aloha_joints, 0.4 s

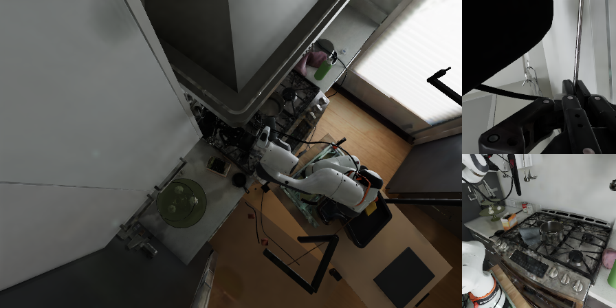R joints -28 -35 55 -114 1 184 39, 494 438 643, 93 38 2, -37 90 22, 7. Camera 247 560 1503, 14 -11 -98, -62 -78 0
[-0.497, -0.606, 0.969, -1.990, 0.018, 3.214, 0.685, 0.08]

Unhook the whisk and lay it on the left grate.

[-0.498, -0.597, 0.971, -1.984, 0.017, 3.215, 0.674, 0.00]
